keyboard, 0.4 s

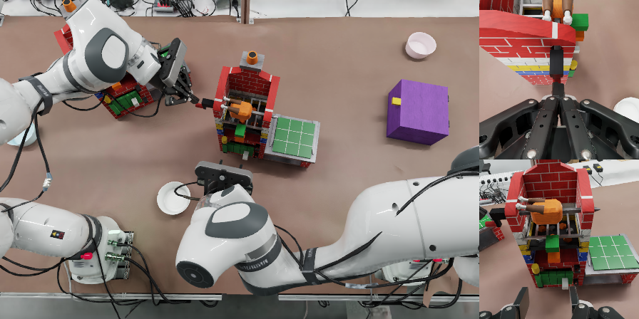R -22 743 233, 16 64 75, 98 0 -21, 48. L -135 742 440, 55 82 -12, -22 0 -98, 0. Camera 1063, 0 95 32, 100 0 0

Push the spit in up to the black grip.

R> x1 L> d6 s1
